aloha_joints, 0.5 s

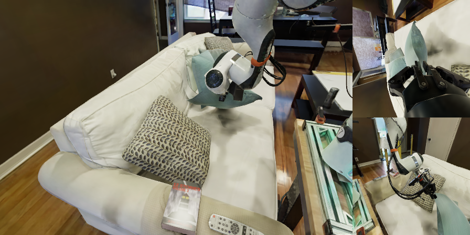R joints 19 42 -42 -126 -77 150 59, 464 -350 479, -2 -84 -54, -3 55 -84, 24. Camera 336 594 961, 34 -74 -58, -92 -39 -4
[0.336, 0.739, -0.739, -2.193, -1.341, 2.621, 1.021, 0.27]

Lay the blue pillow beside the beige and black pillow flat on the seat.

[0.515, 1.174, -0.663, -2.154, -1.442, 2.487, 1.616, 0.00]
